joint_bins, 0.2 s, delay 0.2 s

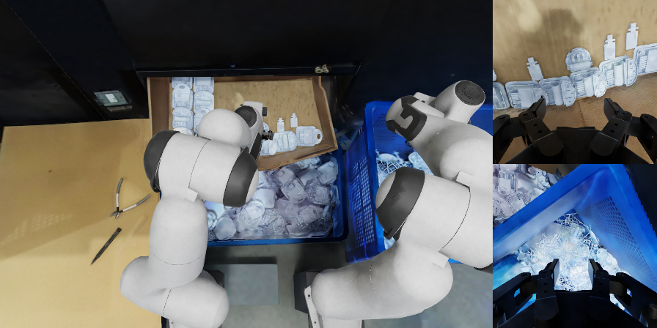R joints 2 7 -31 -135 6 148 -132, 475 -484 606, 12 -6 -99, 79 -60 14, 40. L joints -20 31 0 -132 -6 180 -49, 549 29 449, 27 -10 -96, -17 -98 5, 79. Camera 3 51 1622, 35 1 -94, 0 -100 -1

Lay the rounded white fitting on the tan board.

128 128 128 128 128 128 128 120 114 143 137 140 117 133 118 238
